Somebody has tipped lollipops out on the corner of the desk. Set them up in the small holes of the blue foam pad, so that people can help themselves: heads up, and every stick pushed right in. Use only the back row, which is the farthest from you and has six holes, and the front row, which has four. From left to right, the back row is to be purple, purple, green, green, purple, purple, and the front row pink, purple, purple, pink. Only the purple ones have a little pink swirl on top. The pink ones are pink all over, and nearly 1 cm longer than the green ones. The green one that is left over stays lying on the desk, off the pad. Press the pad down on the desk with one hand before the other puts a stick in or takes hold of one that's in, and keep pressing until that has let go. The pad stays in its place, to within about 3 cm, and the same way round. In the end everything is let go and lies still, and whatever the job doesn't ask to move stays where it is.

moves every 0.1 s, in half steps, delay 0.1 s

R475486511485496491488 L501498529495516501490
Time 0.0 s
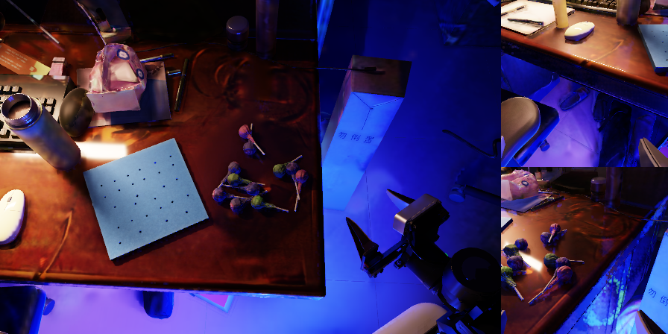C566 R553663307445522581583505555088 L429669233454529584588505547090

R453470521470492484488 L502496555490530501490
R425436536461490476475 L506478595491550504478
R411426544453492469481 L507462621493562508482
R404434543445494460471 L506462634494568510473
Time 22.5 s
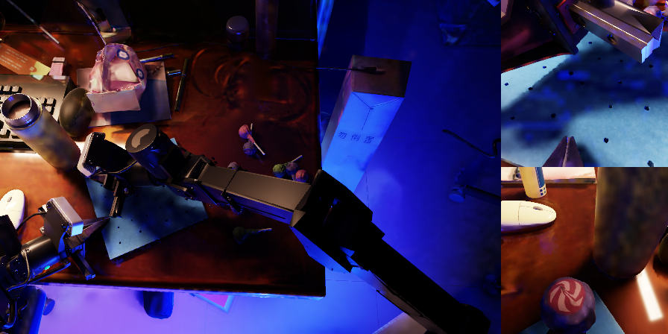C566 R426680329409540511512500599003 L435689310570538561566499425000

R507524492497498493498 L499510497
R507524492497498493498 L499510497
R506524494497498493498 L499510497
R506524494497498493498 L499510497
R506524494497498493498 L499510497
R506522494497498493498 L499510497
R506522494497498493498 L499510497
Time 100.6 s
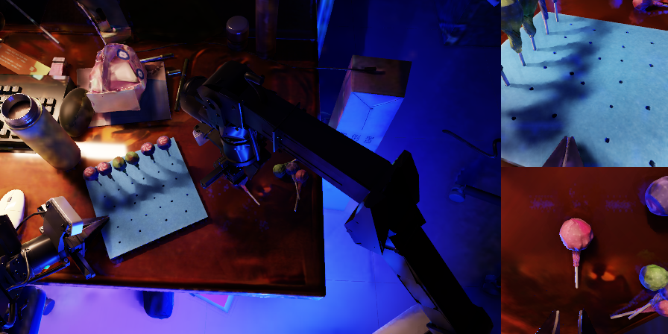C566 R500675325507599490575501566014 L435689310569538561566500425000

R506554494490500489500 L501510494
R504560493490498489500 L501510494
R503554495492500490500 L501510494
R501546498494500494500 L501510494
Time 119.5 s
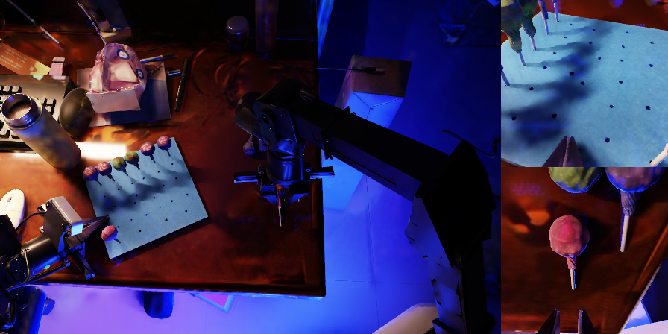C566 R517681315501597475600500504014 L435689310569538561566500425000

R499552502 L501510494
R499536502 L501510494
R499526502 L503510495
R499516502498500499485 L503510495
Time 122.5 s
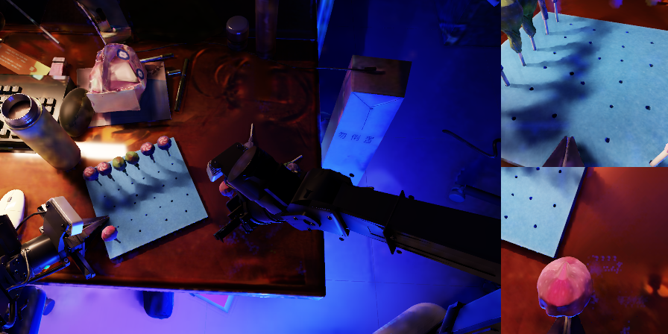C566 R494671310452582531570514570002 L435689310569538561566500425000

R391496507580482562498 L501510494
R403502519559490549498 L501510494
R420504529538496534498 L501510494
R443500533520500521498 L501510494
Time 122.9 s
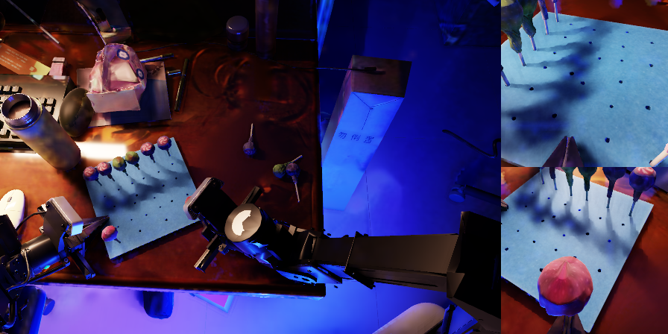C566 R478677310429550549558501582002 L435689310569538561566500425000

R457502528511502513498 L503510495
R475494518505502510498 L503510495
R488488509504502509498 L501510494
R492484505503500507498 L501510494
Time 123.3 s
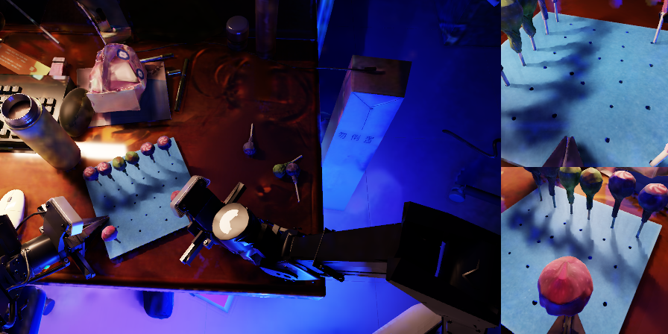C566 R472680314427544552558499582002 L435689310569538561566500425000

R495484504503500507498 L501510494
R496488502501500505498 L501510494
R495488501501500505498 L503510495
R496490502 L503510495
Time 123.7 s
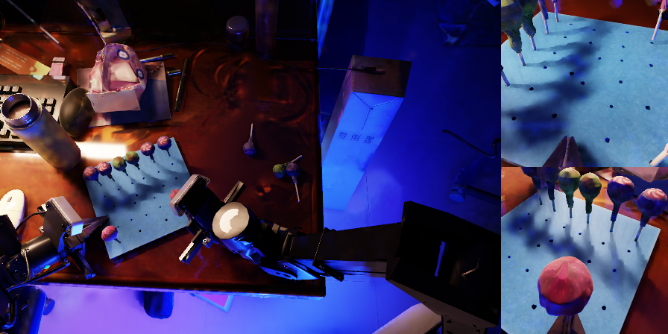C566 R471679314427543552558499582002 L435689310569538561566500425000

R497492501 L501510494
R497494501 L501510494
L501512494
L501510494
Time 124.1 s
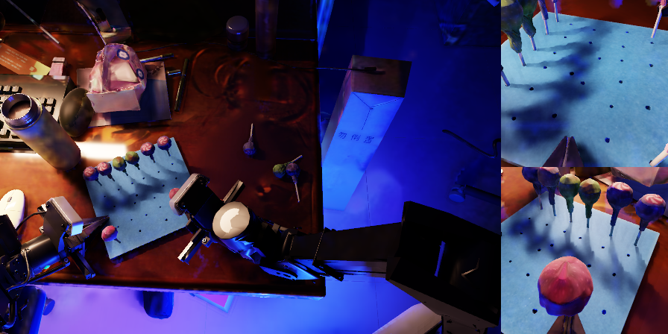C566 R471678314426542553558500582002 L435689310569538561566500425000

L501510494
R504502498 L503510495
R508506495 L503510495
R507512497 L501510494
R503514499 L501510494
R503518499 L501510494
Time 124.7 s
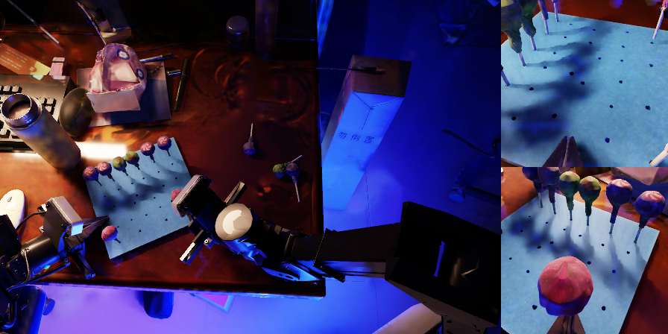C566 R471679314426541553558500582002 L435689310569538561566500425000

R504524498 L501510494
R503524499 L501510494
R503522499 L501510494
R503518499 L503510495
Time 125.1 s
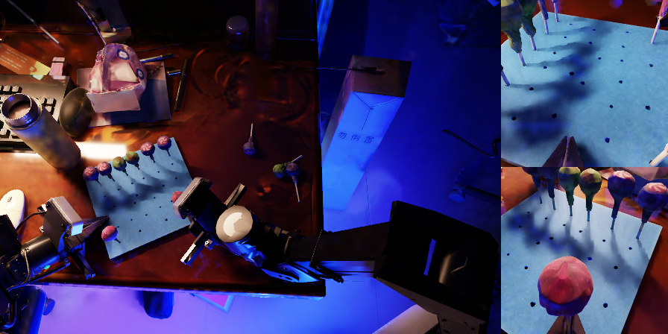C566 R471681314425541553558500582002 L435689310569538561566500425000

R503514499 L503510495
R504514498 L501510494
R504514498 L501510494
R504514498 L501510494
R504516498 L503510495
R504514498 L503510495
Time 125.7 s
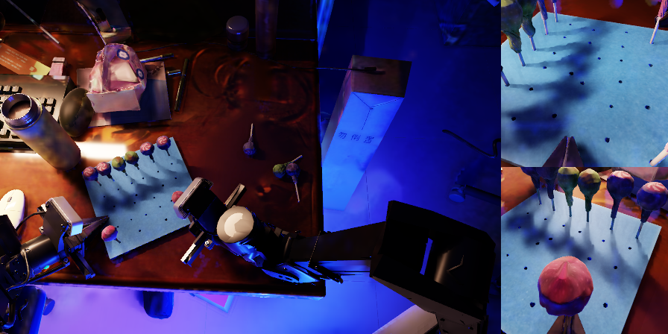C566 R471681314425540553558500582002 L435689310569538561566500425000

R504514498 L501510494
R504514498 L501510494
R505510496 L501510494
R508508495 L501510494
R507512497 L501510494
R507516497 L501512494
R505512499 L501510494
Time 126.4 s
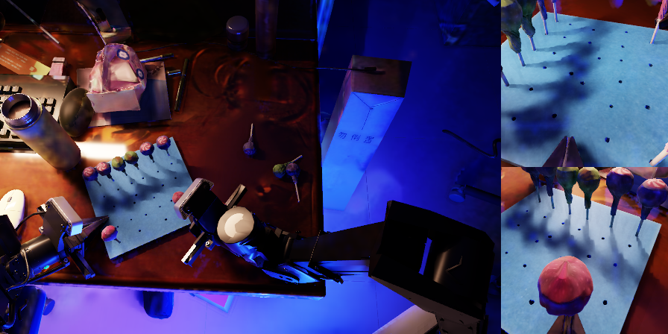C566 R472682314425540553558500582002 L434689310569538561566500425000

R505510499 L503510495
R504508498 L503510495
R504508498 L501510494
R504508498 L501510494
R504506498 L501510494
R504506498 L501510494
R505506499 L501510494
R504506500 L503510495
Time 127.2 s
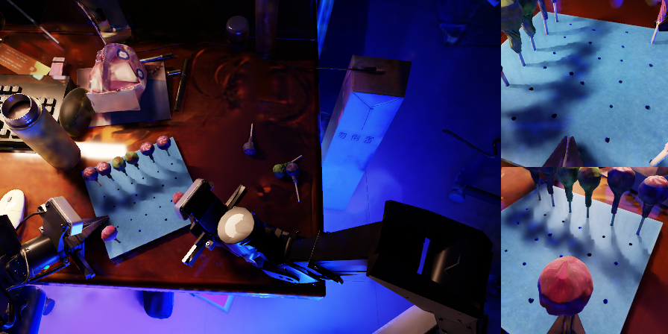C566 R472683314425540553558500582002 L435689310569538561566500425000

R503504499 L503510495
L501510494
L501510494
R503502502 L501510494
L501510494
L503510495
R502502501500502500514 L503510495
R502502501500502500513 L501510494
R501500503500502500510 L501510494
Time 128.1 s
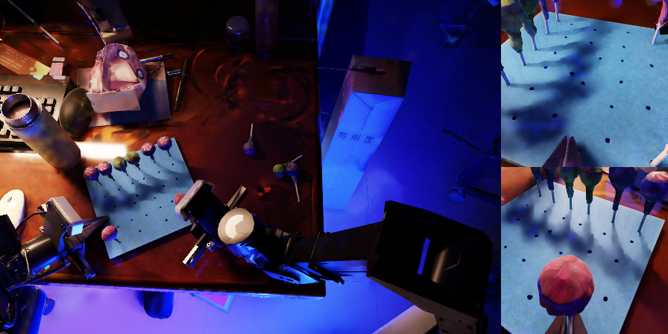C566 R473685314427543553558499581009 L435689311569538561566500425000

R489480503502498508500 L501510494
R486478503504498509500 L501510494
R488482500502498508500 L501510494
R510478487 L503510495
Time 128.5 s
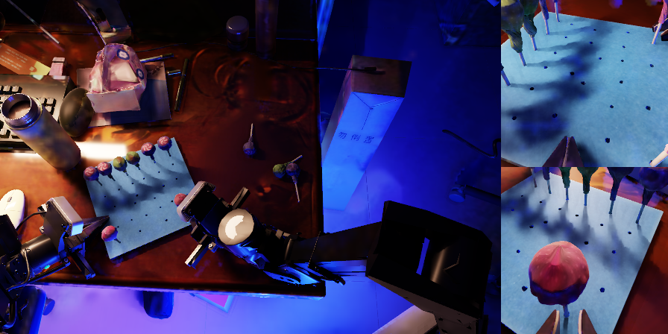C566 R473685314427543553558499581014 L435689311569538561566500425000

R532478475 L503510495
R556464477489502491500 L501510494
R569456486479506480500 L501510494
R590454510454514456500 L501510494
